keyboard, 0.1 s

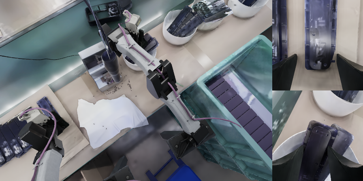R 31 661 450, 66 38 65, 75 -30 -59, 44. L -394 736 35, -47 70 54, 76 0 65, 72. Camera 759, 0 96 27, 100 0 0

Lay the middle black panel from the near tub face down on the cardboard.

R> x6 L> z2
